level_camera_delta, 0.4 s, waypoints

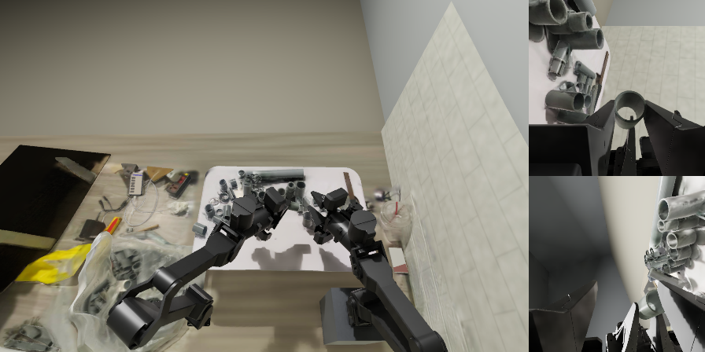R 129 737 387, -54 21 81, -8 95 -30, 54. L 54 761 386, 75 31 59, 24 -95 20, 22. Camera 914, -1 84 54, 100 2 0

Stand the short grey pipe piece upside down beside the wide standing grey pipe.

R498500498500499500499 L497492498494497490495
